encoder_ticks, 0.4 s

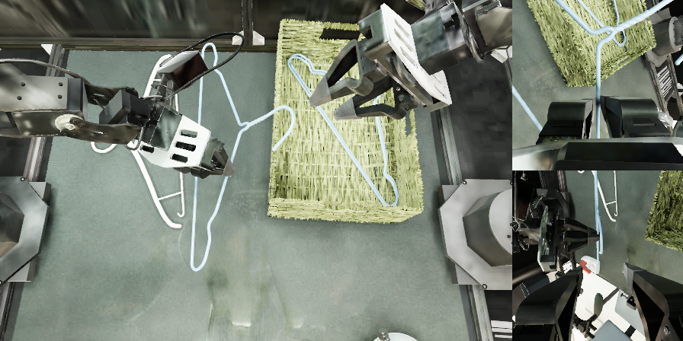R joints -24 -23 17 20 56 60, 94 -106 337, -1 70 -72, 0 -72 -70, 40. L joints 10 -7 22 -11 34 -48, 57 23 218, 0 -69 -73, -39 -67 63, 3. Camera -117 -18 710, 33 -1 -94, 1 -100 1
1772,1784,2240,2279,2690,2727,40,2162,1971,2302,1926,2433,1502,3

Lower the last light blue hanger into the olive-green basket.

1773,1786,2240,2277,2690,2727,40,2160,1972,2296,1926,2428,1506,0
